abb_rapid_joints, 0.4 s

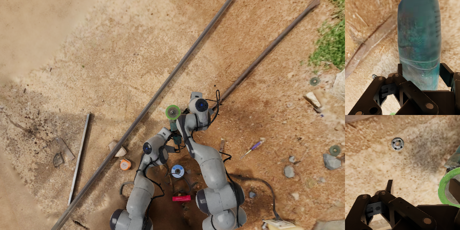R joints 0 29 -11 -99 14 131 -34, 675 -400 140, 8 7 -99, -26 96 4, 88. L joints -33 49 -10 -89 -39 157 11, 573 -244 41, 8 -55 -83, 31 81 -50, 63. Camera 609 -252 1548, 5 -2 -100, -39 -92 0
T_ROB_R: MoveAbsJ [0.2,29.1,-10.8,-99.2,13.7,131.1,-34.1], vmax, fine, tool0;
T_ROB_R: g_MoveTo 87.7;
T_ROB_L: MoveAbsJ [-32.7,48.6,-10.4,-88.7,-39.4,156.9,11.4], vmax, fine, tool0;
T_ROB_L: g_MoveTo 63.4;

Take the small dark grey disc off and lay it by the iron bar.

T_ROB_R: MoveAbsJ [5.2,28.5,-7.1,-101.3,15.3,135.3,-26.6], vmax, fine, tool0;
T_ROB_R: g_MoveTo 88.4;
T_ROB_L: g_MoveTo 23.2;
